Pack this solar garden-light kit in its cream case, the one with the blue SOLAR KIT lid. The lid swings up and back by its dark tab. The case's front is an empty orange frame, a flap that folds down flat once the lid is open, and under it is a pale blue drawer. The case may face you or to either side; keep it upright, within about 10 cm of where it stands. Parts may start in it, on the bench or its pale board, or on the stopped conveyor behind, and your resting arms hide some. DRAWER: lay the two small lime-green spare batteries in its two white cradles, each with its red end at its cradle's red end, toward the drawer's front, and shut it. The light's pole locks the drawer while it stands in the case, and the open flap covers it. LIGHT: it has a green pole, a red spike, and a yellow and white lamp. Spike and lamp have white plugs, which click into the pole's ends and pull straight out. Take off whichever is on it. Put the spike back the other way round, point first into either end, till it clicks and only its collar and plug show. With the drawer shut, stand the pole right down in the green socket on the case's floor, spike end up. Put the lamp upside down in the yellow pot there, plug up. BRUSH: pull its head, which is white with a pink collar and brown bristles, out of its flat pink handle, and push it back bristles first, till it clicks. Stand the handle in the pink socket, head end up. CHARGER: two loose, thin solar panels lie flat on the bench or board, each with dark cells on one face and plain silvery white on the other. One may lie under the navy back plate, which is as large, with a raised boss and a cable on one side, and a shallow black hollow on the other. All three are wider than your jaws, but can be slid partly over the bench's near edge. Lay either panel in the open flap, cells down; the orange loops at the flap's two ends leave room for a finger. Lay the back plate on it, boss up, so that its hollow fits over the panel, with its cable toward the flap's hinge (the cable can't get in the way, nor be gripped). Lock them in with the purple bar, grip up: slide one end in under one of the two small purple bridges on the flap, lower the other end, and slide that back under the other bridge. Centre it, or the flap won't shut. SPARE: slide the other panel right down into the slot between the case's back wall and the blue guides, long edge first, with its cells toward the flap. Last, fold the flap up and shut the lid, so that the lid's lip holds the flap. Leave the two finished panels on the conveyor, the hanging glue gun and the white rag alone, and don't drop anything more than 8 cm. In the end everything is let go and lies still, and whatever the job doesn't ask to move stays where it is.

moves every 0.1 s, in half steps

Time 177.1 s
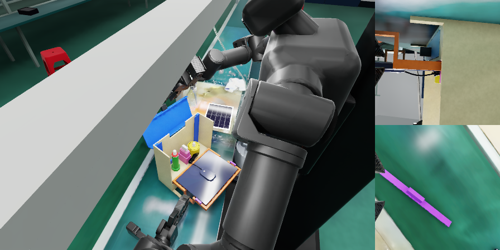C543 R470655461451583525575526560033e577602485 L496682348544503590499400504013e509611276

R462524505493510495500
R470528501492514494500
R467548501485522490500
R461560499480526486500
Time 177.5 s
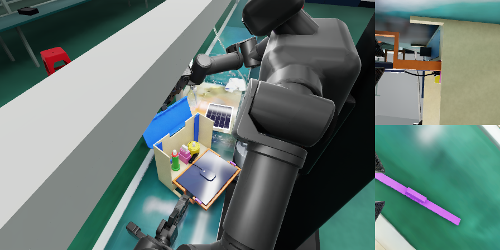C543 R464664462460589523584526548033e568607479 L496682348544503590499400504013e509611276

R460560501479528488500e439512469
R474532501489518495500e460498487
R475530507493516495500
R469544510487524494500
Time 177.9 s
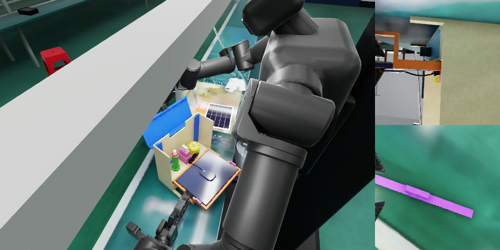C543 R459673463469593520592524531033e559608475 L496682348544503590499400504013e509611276

R478532507491518496500
R480522515497518500500
R478522524499522502500
R481526521497522500500e470496486
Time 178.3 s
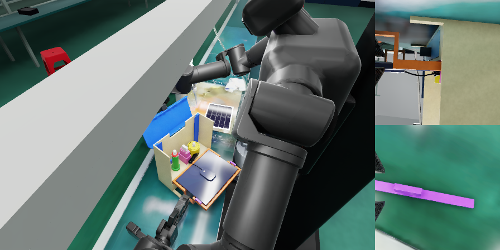C543 R455679467473594521596523516033e554610470 L496682348544503590499400504013e509611276

R485512511497512500500e480490498
R489506512502508501500
R488508514502510501500
R489512512500510500500
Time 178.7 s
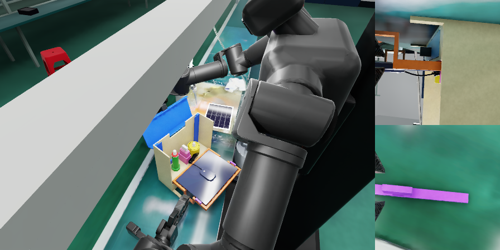C543 R453682470476594524597523509033e551609468 L496682348544503590499400504013e509611276

R489506509500508503500
R490504507500508503500
R491506509502508501500
R490506510502508501500
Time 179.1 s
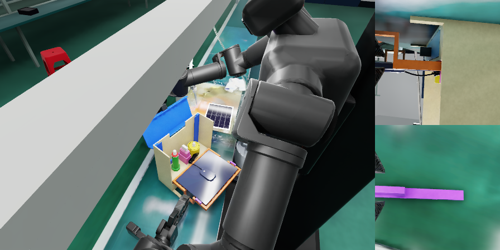C543 R452684472477594526597523503033e549609467 L496682348544503590499400504013e509611276

R490504507499508502500e486490500
R492502504e490490503
R495496504
R498498503
